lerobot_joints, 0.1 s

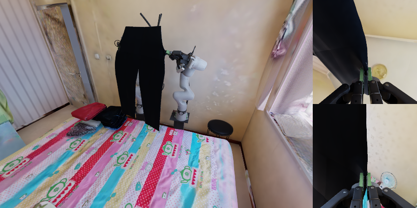R joints 26 -64 -10 -119 -24 142 -17, 320 -303 902, 99 13 -7, 14 -86 49, 9. L joints 10 -31 3 -111 -107 107 -59, 464 191 897, 45 -82 36, 65 57 49, 9. Camera 1459 438 1041, -82 -28 -49, -32 95 -1
{"right_j1.pos": 25.8, "right_j2.pos": -63.8, "right_j3.pos": -10.1, "right_j4.pos": -119.3, "right_j5.pos": -23.9, "right_j6.pos": 141.6, "right_j7.pos": -16.6, "right_grip.pos": 10, "left_j1.pos": 10.2, "left_j2.pos": -30.6, "left_j3.pos": 3.1, "left_j4.pos": -111.3, "left_j5.pos": -107.4, "left_j6.pos": 107.3, "left_j7.pos": -59.5, "left_grip.pos": 10}

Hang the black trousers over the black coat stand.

{"right_j1.pos": 27.2, "right_j2.pos": -62.1, "right_j3.pos": -10.3, "right_j4.pos": -115.2, "right_j5.pos": -24.0, "right_j6.pos": 143.0, "right_j7.pos": -18.5, "right_grip.pos": 0, "left_j1.pos": 9.9, "left_j2.pos": -30.1, "left_j3.pos": 3.5, "left_j4.pos": -107.5, "left_j5.pos": -108.8, "left_j6.pos": 107.1, "left_j7.pos": -59.7, "left_grip.pos": 0}
